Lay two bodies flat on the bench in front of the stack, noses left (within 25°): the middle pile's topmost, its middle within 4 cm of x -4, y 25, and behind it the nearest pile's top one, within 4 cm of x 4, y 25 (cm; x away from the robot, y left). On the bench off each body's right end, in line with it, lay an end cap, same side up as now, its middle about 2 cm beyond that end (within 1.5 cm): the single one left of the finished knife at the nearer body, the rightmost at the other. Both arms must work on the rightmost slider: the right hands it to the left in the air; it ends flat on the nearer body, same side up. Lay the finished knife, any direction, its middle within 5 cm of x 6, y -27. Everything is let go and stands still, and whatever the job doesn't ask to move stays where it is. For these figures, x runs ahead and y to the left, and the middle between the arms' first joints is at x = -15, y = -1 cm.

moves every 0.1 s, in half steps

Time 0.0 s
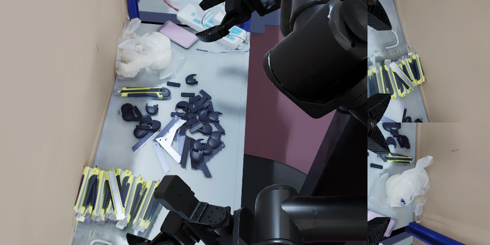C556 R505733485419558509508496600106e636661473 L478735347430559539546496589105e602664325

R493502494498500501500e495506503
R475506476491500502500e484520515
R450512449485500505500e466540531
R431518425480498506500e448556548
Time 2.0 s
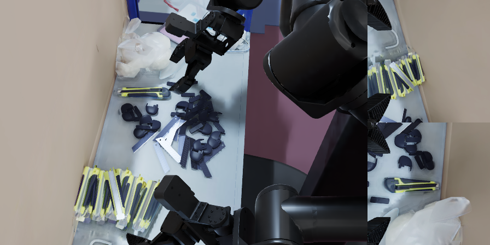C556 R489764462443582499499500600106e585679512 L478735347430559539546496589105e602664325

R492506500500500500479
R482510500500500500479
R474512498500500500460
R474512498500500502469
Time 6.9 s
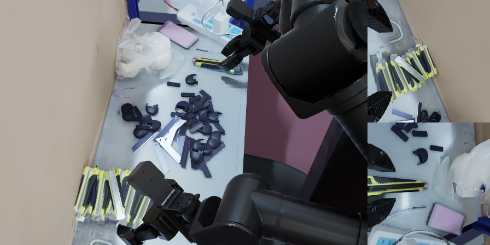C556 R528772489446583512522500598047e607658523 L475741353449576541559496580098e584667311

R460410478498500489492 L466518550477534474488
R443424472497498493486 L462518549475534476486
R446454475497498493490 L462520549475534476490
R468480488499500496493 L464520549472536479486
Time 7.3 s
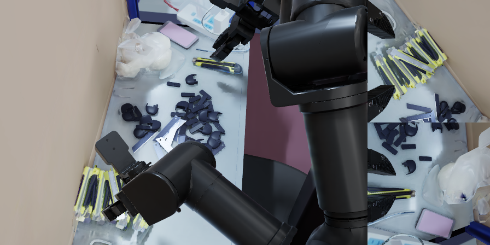C556 R521760485452587511521500598035e602655528 L469746362474590535576497565082e552672304

R481488496 L463520547470536481490
L464520547467536482486
L461520544466536486490
L463520543466534488487
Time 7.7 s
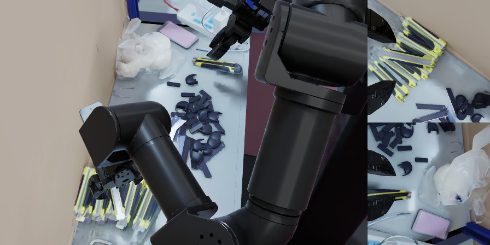C556 R519760485451587511521500598033e601656528 L464751371494598517589498545067e519670310

L464520539465532490491
L472514531473526494491
L477508519481520496494
L488504506488510497500
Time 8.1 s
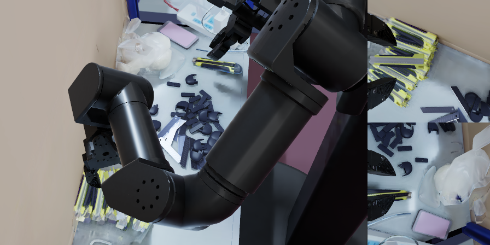C556 R519760484451587511522500598033e601656528 L459754376500600501595499530058e501666322

L491500502
hold
hold
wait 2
L502520499
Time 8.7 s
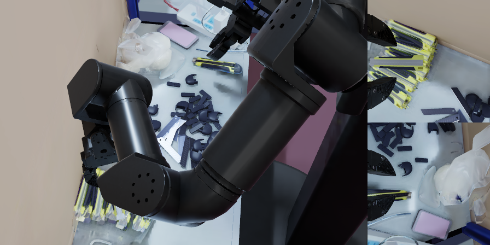C556 R519760484451587511522500598033e601656528 L458754376500600500596500530057e500666323

L505538495
L512552494
L509552496
L504542499
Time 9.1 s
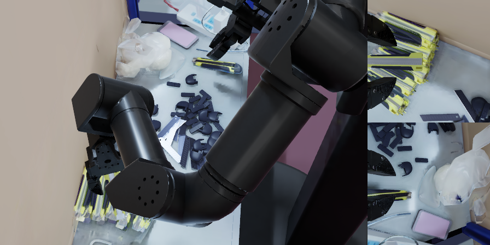C556 R519760484451587511522500598033e601656528 L460763376500600499596500529057e502669324

L502530499
L500524500
L502524500
L502514500500500500461
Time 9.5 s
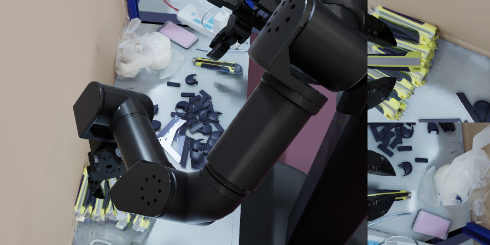C556 R519760484451587511522500598033e601656528 L460768375500600499596500530053e503671325

L502506500500500500461
L500502500502500500470
L500502500502500500488
L502502500500500500488
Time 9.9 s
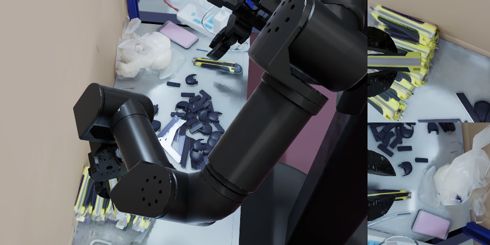C556 R519760484451587511522500598033e601656528 L459768376500600500596500530031e504671325

L502500500500500500487
L502486500
L502470500
L498462500
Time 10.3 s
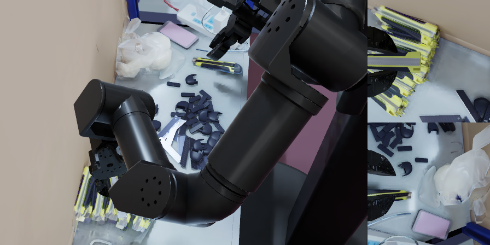C556 R519760484451587511522500598033e601656528 L460765375500600500596500530031e503670324

L494460501
L496476501
L496490501
Le495492497
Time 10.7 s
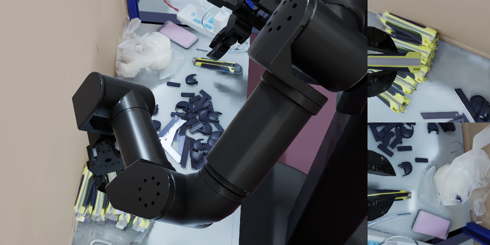C556 R519760484451587511522500598033e601656528 L460761376500600500596500530031e502669323

hold
L495498497
hold
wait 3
L518500494500506500490
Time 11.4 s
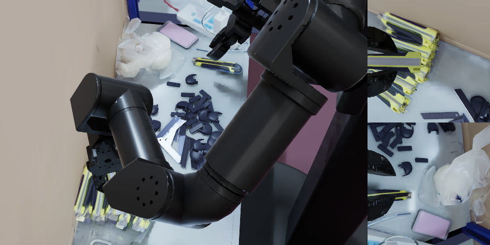C556 R519760484451587511522500598033e601656528 L460761375500600500596500529031e502668322

L535500490500510500490
L572502480500516500490
L597502473500522500490
L617504465499526498490
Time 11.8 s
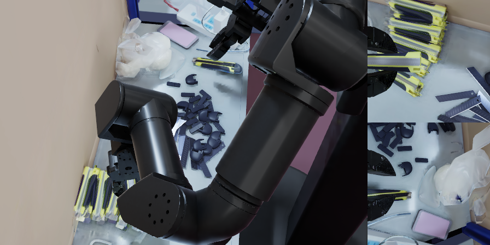C556 R519760484451587511522500598033e601656528 L474761370499600500599501517031e508666313

L621504466500528498490
L625510465501530496490
L625516463501530496490
L623526465499530498490
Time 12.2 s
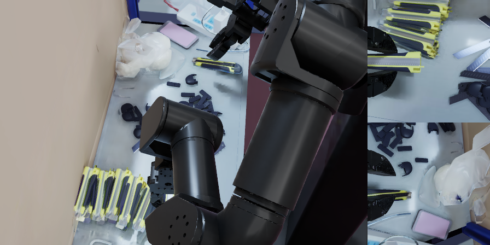C556 R519760484451587511522500598033e601656528 L496763363498600500600502496031e517661302

L625532465499528498490
L622542469501528496490
L614546467499526496490
L578554475499516496490
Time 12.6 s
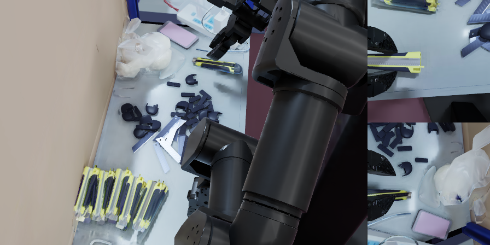C556 R519760484451587511522500598033e601656528 L517771358499600500598501478031e523659298

L542560487499508496490
L512546494
L506530499
L504514501
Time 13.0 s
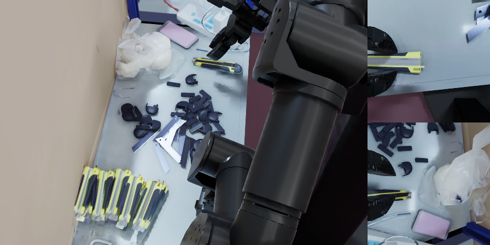C556 R519760484451587511522500598033e601656528 L520779356500600500597500476031e524661299

L504506501
L504502501
hold
hold
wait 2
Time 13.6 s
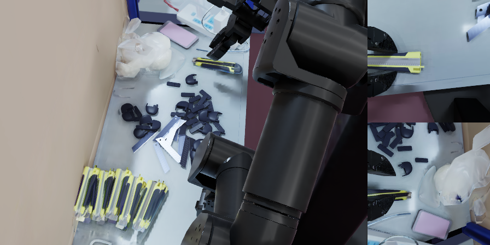C556 R519760484451587511522500598033e601656528 L520780356500600500597500476031e524662299

hold
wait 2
L500500500500500500516
L500498500500500500516
L500480500500500500514
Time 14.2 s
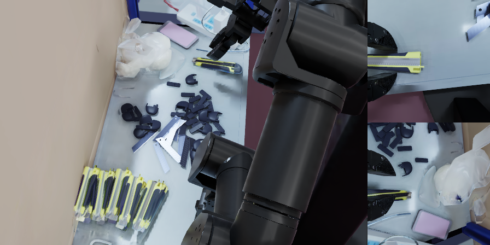C556 R519760484451587511522500598033e601656528 L521779356500600500597500476043e524661299

L500460500500500500506
L475434500502500500500
L456416502506500499500
L413428505510502500500
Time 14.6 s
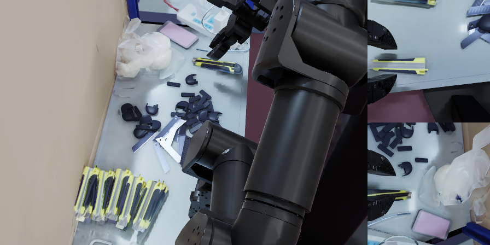C556 R519760484451587511522500598033e601656528 L516767357503600503597498475046e522653295

L387448509515504499500
L365462506514502501500
L365470500514502501500
L369476500514502501500
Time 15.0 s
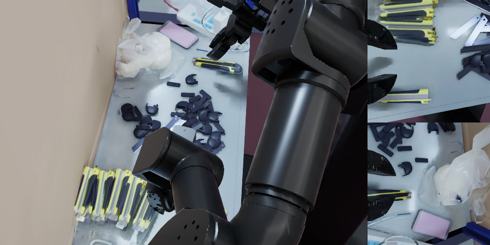C556 R519760484451587511522500598033e601656528 L494760359506599514596498472046e519645292

L377480498512500501500
L406486499508500502500
L432490501506500501500e495510505
L469494501e501510502
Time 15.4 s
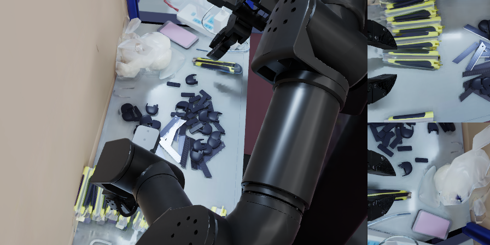C556 R519760484451587511522500598033e601656528 L478757359506598520596500472046e517644293

L488498499
hold
hold
hold
L499520498
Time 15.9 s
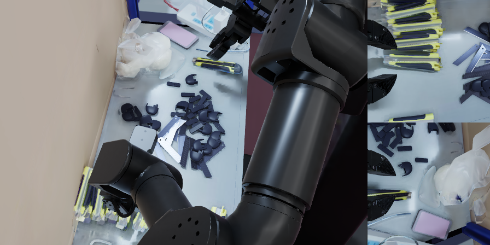C556 R519760484451587511522500598033e601656528 L477757359506598520596500472046e517645293

L501542496
L507552496
L509552496
L505540497
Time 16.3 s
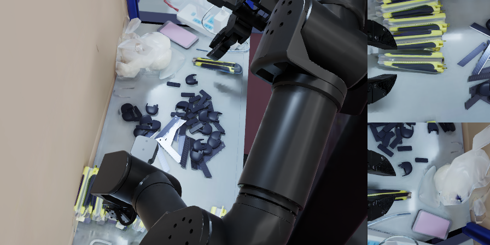C556 R519760484451587511522500598033e601656528 L477767359506598520596500472046e516650296

L505528497
L507518496
L513512495
L516512493
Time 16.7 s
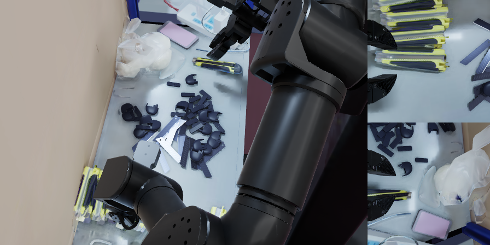C556 R519760484451587511522500598033e601656528 L478770359506598520596500472046e516651297

L513512495
L510508494500502500469
L505504497500502500469
L503502497498500500476
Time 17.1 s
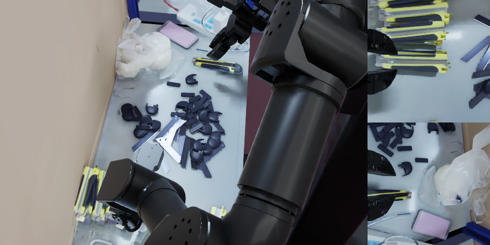C556 R519760484451587511522500598033e601656528 L479771358506598520596500471025e517651297

L503502497498500500491
L502502499500500500491
L502500499500500500491
L502486499
